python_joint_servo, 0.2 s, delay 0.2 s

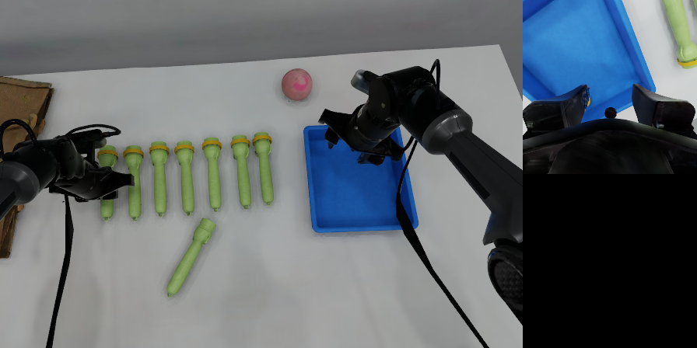R joints 9 132 -103 3 59 45, 468 -168 109, 14 8 -99, 51 85 14, 53. L joints -1 135 -89 1 41 -3, 456 295 17, 13 -1 -99, -3 100 -1, 22. Camera 166 18 747, 38 -4 -92, -8 -100 0
right.servo_j([0.163, 2.308, -1.803, 0.051, 1.032, 0.784])
right.gripper.move(0.053)
left.servo_j([-0.024, 2.363, -1.560, 0.014, 0.720, -0.046])
left.gripper.move(0.022)

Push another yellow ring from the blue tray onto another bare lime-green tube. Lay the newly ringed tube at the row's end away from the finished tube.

right.servo_j([0.113, 2.377, -1.887, -0.109, 1.069, 0.952])
right.gripper.move(0.052)
left.servo_j([-0.014, 2.374, -1.559, 0.024, 0.707, -0.035])
left.gripper.move(0.035)
